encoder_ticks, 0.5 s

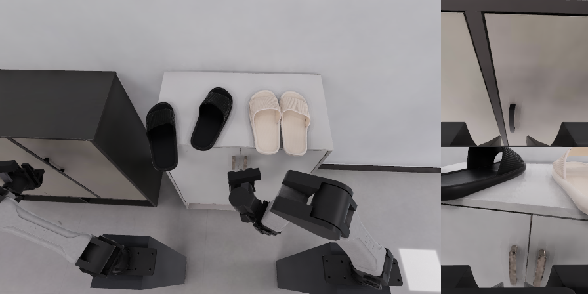R joints 65 134 45 65 50 18, 293 3 -89, 94 21 -26, 22 -98 1, 27. L joints 69 143 73 27 53 37, 291 747 -141, 90 12 -41, 13 -99 -1, 33. Camera -33 37 736, 46 3 -89, 4 -100 -1
2783,3570,2560,2786,2615,2254,27,2828,3677,2882,2357,2648,2471,33

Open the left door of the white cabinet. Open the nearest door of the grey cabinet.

2792,3657,2577,2906,2644,2219,27,2842,3752,2923,2388,2673,2460,34
